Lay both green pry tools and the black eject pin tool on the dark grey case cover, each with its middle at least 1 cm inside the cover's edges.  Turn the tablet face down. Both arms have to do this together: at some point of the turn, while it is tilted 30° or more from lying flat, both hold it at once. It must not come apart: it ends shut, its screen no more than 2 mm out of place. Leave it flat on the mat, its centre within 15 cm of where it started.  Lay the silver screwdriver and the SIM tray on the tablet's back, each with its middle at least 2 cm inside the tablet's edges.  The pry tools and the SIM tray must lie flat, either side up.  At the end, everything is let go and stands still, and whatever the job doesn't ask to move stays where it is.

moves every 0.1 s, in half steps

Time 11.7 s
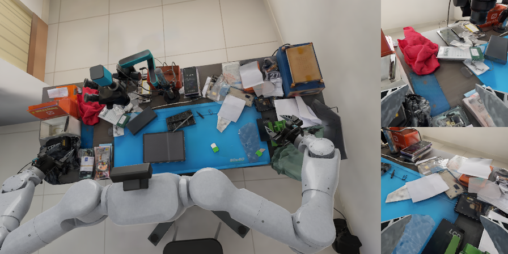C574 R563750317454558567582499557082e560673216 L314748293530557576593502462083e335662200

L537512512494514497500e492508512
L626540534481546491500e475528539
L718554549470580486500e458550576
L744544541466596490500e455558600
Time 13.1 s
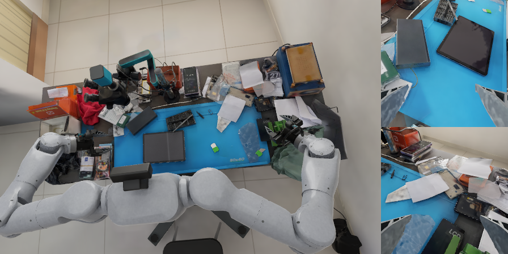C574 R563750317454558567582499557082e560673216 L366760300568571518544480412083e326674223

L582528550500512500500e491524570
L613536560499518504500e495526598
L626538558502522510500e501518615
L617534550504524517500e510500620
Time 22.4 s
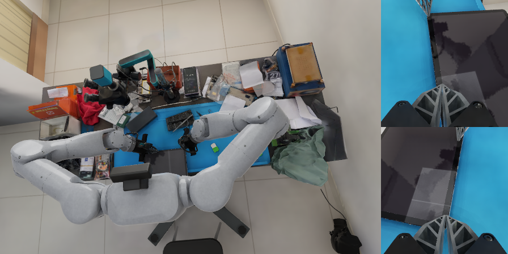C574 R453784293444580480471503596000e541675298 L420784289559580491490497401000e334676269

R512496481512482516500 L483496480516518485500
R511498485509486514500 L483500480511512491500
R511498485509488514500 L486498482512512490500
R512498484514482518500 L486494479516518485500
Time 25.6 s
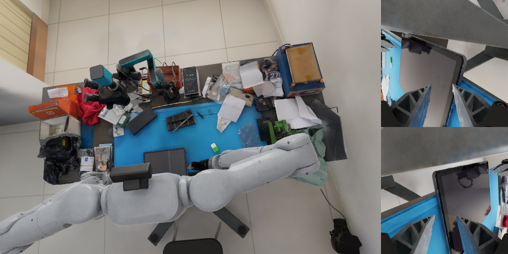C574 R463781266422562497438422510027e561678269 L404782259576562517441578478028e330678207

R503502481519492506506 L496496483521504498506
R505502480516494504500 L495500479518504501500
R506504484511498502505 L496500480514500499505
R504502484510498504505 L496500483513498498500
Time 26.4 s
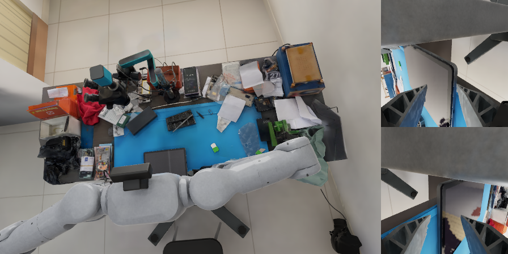C574 R464781261418558504442419494036e561680267 L402782254577557528442581495036e333676201

R504502490501504501500 L499500486501494496500
R505502488501504501500 L499500489503494497500
R504502490 L498500487
R504504490500502503500 L498500490501496499500
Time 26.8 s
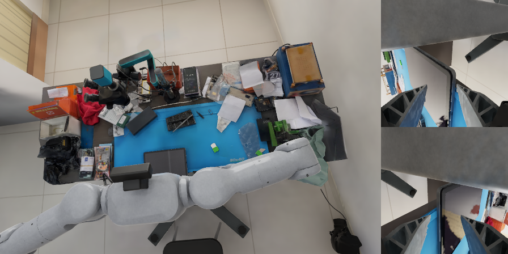C574 R464781259417556507444418494036e561681267 L402782252577556531443582495036e334676200

R502502491 L498500493503496497500
R504504490501502501500 L499500489501496496500
R502502491 L498498490503496497500
R502502489501502501500 L498498490503494497500
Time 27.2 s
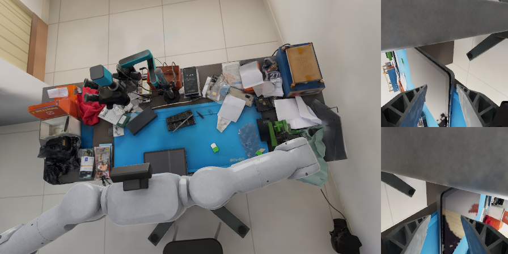C574 R464781258417555509445417494036e561682267 L401781251577554534444583495036e334675199

R502502491503504503500 L499500489503494497500
R502504489 L499500489
R502504491 L501500493
hold
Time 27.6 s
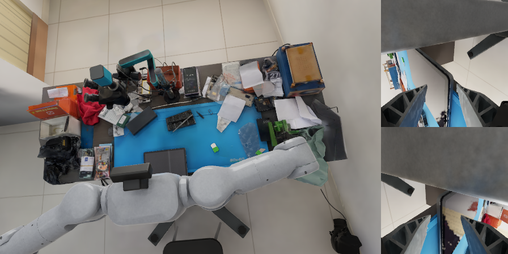C574 R465781256416554511446416495036e561683268 L401782249577553536445583495036e335676198

hold
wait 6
R490506499499502507500 L503506503501500496500
R484514499498502511500 L509512505501500493500
R481520491498498511500 L510516507
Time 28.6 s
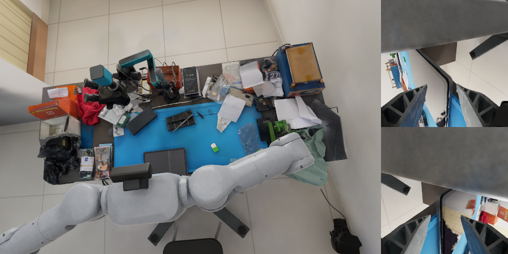C574 R463783257414549512450414495036e559687272 L402783249578550536448585495036e334678199

R483518490498498509500 L510514507501500496500
R484514491498500509500 L507512507
R485512492498500509500 L507510507501500496500
R491508495 L504506504
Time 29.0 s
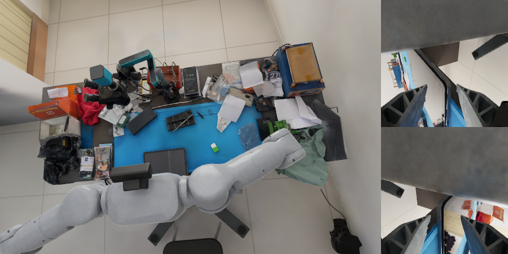C574 R460785256411544511455411496036e555693276 L404785250580548537450586496036e334682201

R491506498 L506506505
R489506501 L509506505
R489508501 L510506507
R490506499 L509506505
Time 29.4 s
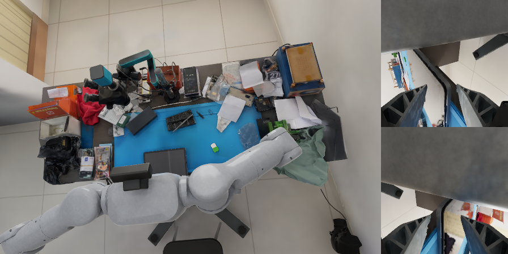C574 R458786256411544511456410496036e553695278 L405786251580548537450587496036e334684201

R492506500 L509506505
R490506502 L507506504
R492506500 L507506504
R492506500 L507506504
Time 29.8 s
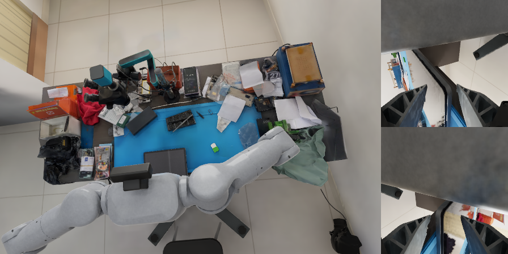C574 R456787257411544511456410496036e552697279 L407787252580547537450587496036e334685200

R492506500 L507504504
R492504500 L507504504
R492504500 L507506504
R492506500 L507506504
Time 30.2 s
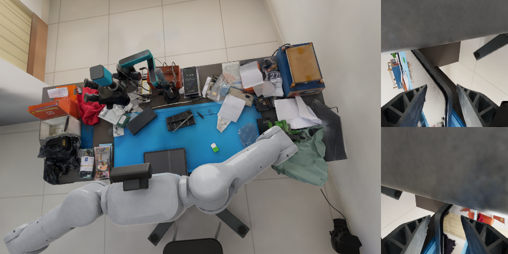C574 R454788257411544511456410496036e551698280 L409788252580547537450587496036e335687200

R492506500 L507506504
R492506500 L507504504
R493504502 L504504504
R496502502500500500464 L503502503500500500464
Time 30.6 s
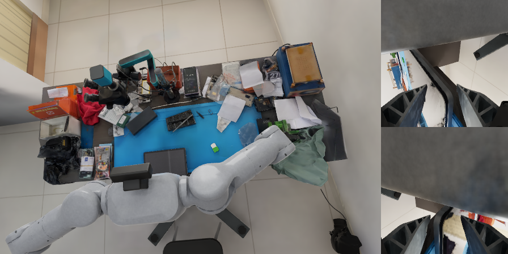C574 R453788257411544511456410496029e550699281 L410789253580547537451587496031e335688200

R499502501500500500464 L500502500500500500464
R500502500501502499478 L499504499499500501475
R501502501501502499478 L499504499499500501475
R501504501499500499478 L499504499499500501475
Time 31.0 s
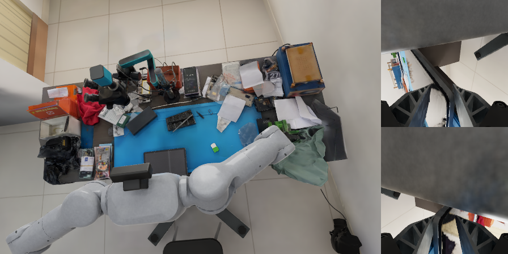C574 R453788257411543511456410495023e550700281 L410789253580547537451587496027e336688200

hold
hold
hold
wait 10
R501490501493500502490 L497490500490500496490
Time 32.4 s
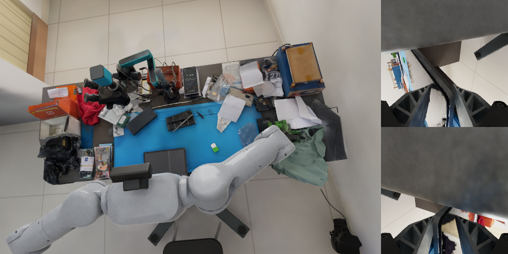C574 R453788257410543510456410497022e550699281 L410788253580547536451587495027e335688200

R501478501485502505490 L497478500484500491490
R503470506480502507490 L497470503483500490490
R504476504485502505490 L497478503487500491490
R502478510486502506490 L499478507487500491490
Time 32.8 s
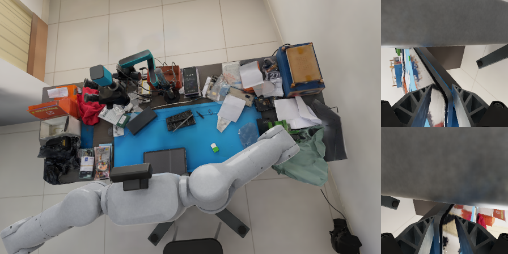C574 R453783257409540505460409508021e552695280 L410784253584545532458589484024e332684204

R501476511483502506490 L498476511484500491490
R502474515483502506490 L496474513484500491490
R503474514485502505490 L496474513485500489490
R501476517485504505490 L496476516485500489490
